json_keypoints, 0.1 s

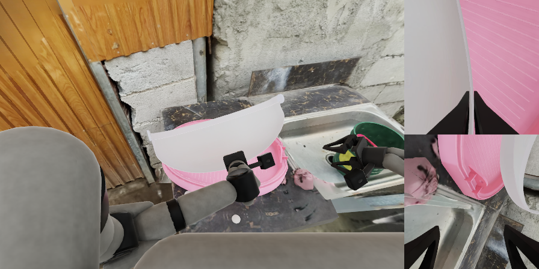R 449 -342 162, 56 52 -65, 39 53 75, 69. L 471 -57 86, 69 -12 -71, -71 -31 -63, 5. Base. Camera 65 60 663, 69 0 -72, 0 -100 -1
{"right": {"points": [382.7, -404.0, 240.3, 432.1, -365.4, 128.8, 466.7, -318.4, 195.6]}, "left": {"points": [388.6, -42.7, 171.1, 462.8, -61.3, 77.8, 480.2, -53.7, 93.4]}, "base": [0.0, 0.0, 0.000]}

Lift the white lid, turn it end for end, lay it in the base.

{"right": {"points": [382.5, -403.9, 240.1, 431.6, -365.7, 128.1, 466.8, -318.0, 196.0]}, "left": {"points": [387.8, -44.0, 205.0, 464.9, -63.1, 114.5, 478.9, -57.1, 127.4]}, "base": [-0.1, 0.1, 0.000]}
